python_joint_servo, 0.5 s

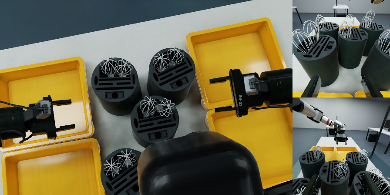R joints -11 -56 -14 -113 45 -71 9, 283 -171 360, 10 98 -14, 99 -10 3, 62. L joints -43 77 -38 -75 -24 -75 20, 341 226 248, -1 -95 -33, -100 -1 4, 62. Camera 146 41 1097, 23 -5 -97, -21 -98 0
right.servo_j([-0.193, -0.977, -0.245, -1.964, 0.780, -1.244, 0.156])
right.gripper.move(0.062)
left.servo_j([-0.750, 1.345, -0.669, -1.313, -0.420, -1.312, 0.343])
left.gripper.move(0.062)

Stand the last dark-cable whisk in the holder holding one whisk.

finish()
